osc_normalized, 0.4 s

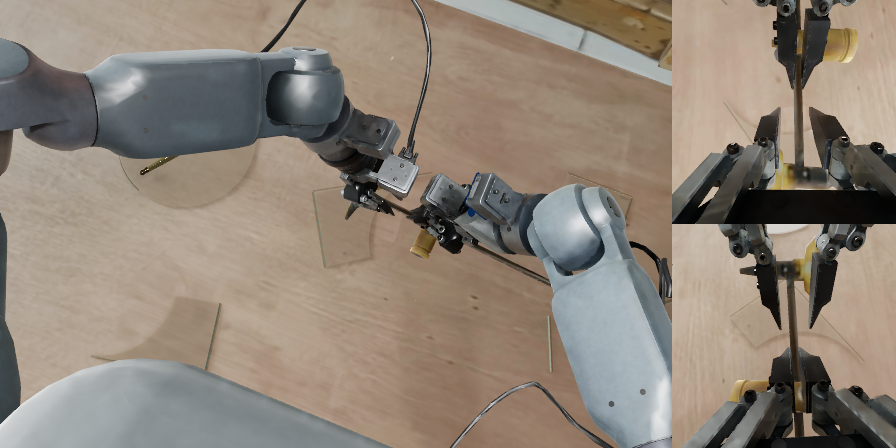R 417 7 118, 5 59 -81, 100 -7 0, 7. L 422 38 122, -3 -46 -89, -100 7 0, 25. Camera 111 4 1199, 23 9 -97, 37 -93 0

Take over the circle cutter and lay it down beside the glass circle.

[0.001, 0.004, 0.003, 0.000, 0.000, 0.000, 1.00, 0.002, -0.001, 0.000, 0.002, 0.005, 0.008, 1.00]
